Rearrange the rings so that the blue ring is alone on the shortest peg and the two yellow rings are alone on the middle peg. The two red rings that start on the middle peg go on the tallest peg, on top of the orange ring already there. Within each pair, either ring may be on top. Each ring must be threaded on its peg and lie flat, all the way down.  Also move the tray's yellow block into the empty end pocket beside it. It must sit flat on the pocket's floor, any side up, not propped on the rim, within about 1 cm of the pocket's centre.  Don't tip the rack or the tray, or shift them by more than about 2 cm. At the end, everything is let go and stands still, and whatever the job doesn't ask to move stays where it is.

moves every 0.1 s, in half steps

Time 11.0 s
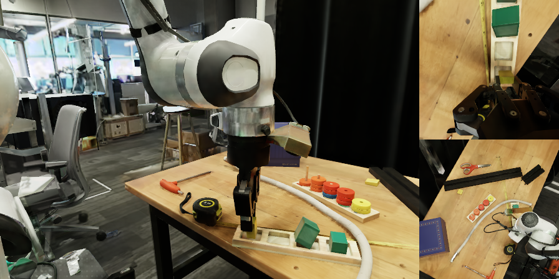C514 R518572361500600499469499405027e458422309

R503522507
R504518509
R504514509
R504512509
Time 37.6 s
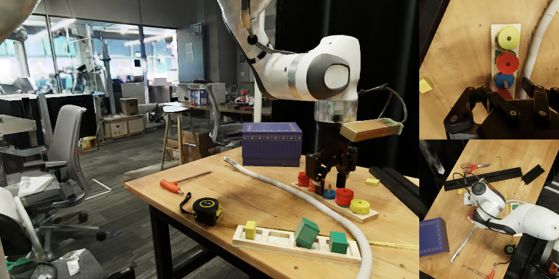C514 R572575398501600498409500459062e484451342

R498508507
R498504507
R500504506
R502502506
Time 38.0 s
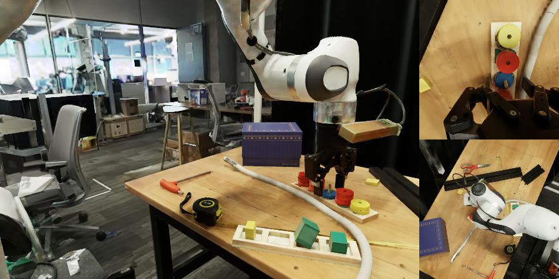C514 R571575399501600499409500459062e484451342

R503502503503500503460
R503502503503500501460
R503500503501500502460
R501500504501500502460
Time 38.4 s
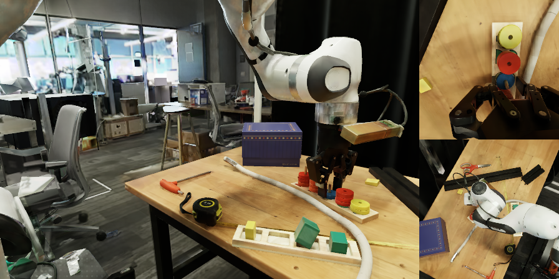C514 R572575399500600500409500459038e485451342

R499500503501500502460
R498502501501500502464
R497500499498500501464
R497500499498500501464
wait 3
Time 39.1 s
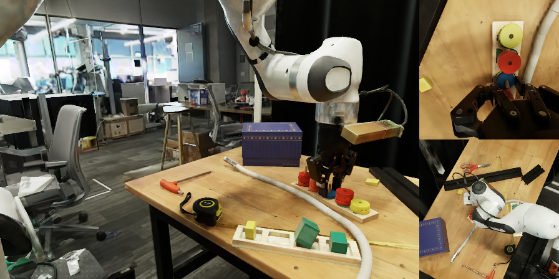C514 R572575399500600500409500458036e485452342

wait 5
R499498496
R497494497
R497486497
R499478496
R499468496
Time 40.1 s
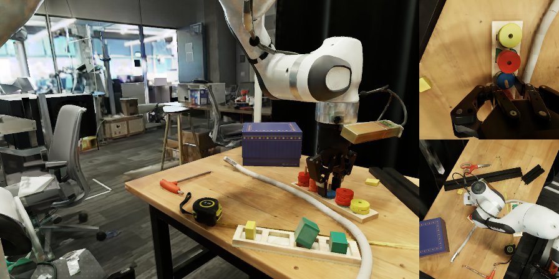C514 R572575399499600500409499458036e485452342

R499458496
R499450496
R500446494
R499440492
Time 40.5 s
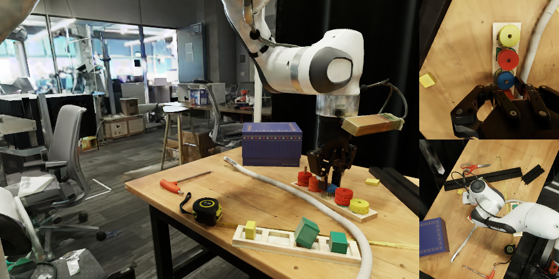C514 R572571400499600500409499458036e484450341

R497438493
R494438500
R489440511
R484454519
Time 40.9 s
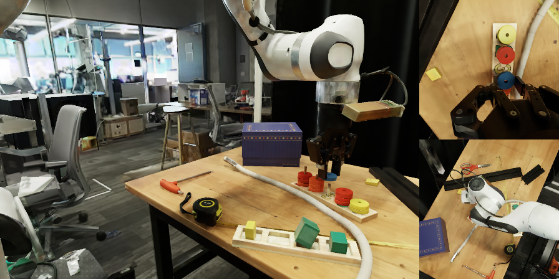C514 R571564401499600500410499457036e483448340

R483468524
R485478521
R489484517
R492486514
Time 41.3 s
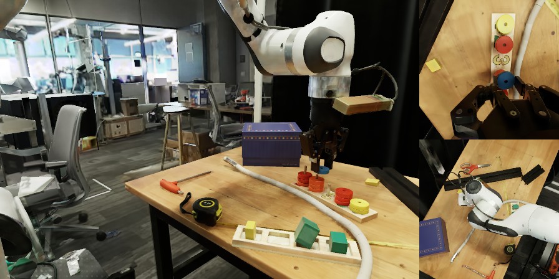C514 R569562406499600500410499457036e481447340

R497488510
R499488509
R498490511
R499490513
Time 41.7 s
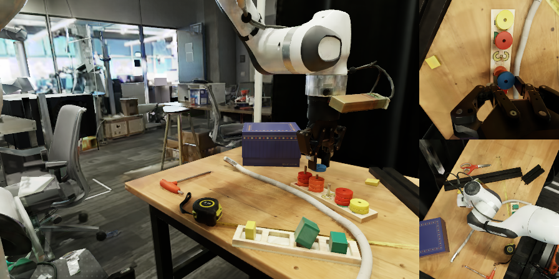C514 R568561407499600500410499457036e481447341

R499492509
R502494506
R505496502
R506496500
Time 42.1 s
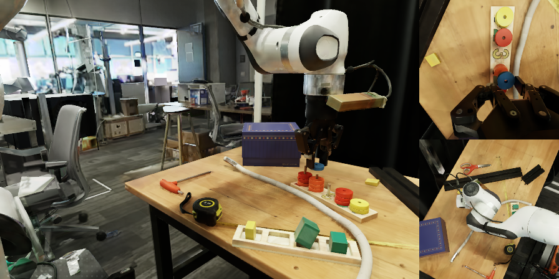C514 R567561408499600500410499457036e481447341

R506496500
R506494500
R504496500
R503496501
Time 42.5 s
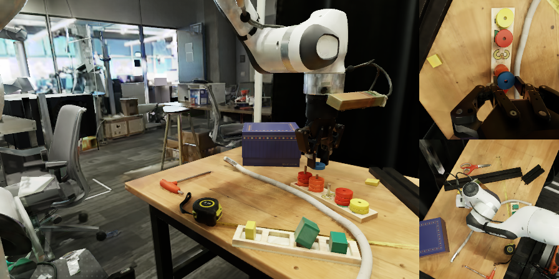C514 R568560408500600500409500458036e481447341

hold
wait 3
R500502500
R499502503
R499510503
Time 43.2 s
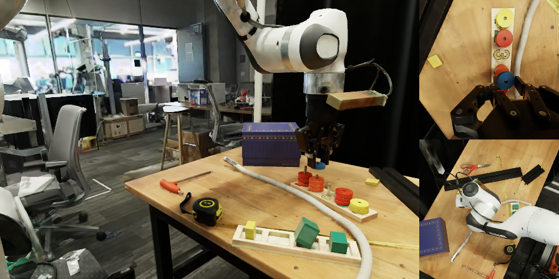C514 R568560409500600499409500459036e481447341

R501514502
R501520502
R503522501
R503516503
